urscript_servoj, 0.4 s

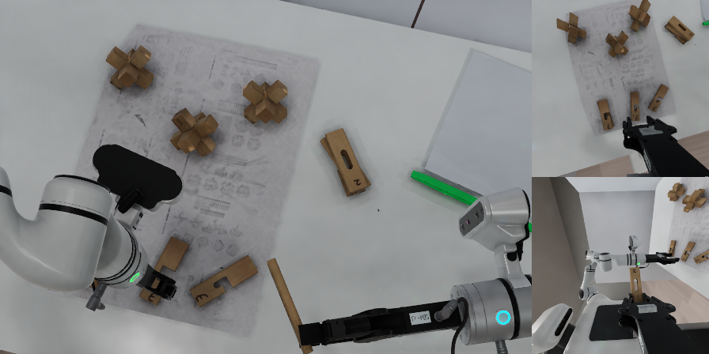R joints 39 98 -115 -33 138 110 -30, 215 -46 287, -39 92 -1, 0 0 -100, 27. L joints -67 -78 -10 -102 -69 53 104, 246 165 67, 1 -1 -100, -19 -98 0, 45. Camera 157 -17 949, 28 7 -96, 26 -97 0
servoj([0.6852, 1.7033, -2.0086, -0.5734, 2.4020, 1.9209, -0.5228]) # right
rq_move(144) # right
servoj([-1.1727, -1.3582, -0.1752, -1.7888, -1.2108, 0.9175, 1.8230]) # left
rq_move(69) # left

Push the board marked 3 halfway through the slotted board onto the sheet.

rq_move(254) # right
servoj([-1.1647, -1.3924, -0.1578, -1.7683, -1.1841, 0.9146, 1.8194]) # left
rq_move(67) # left
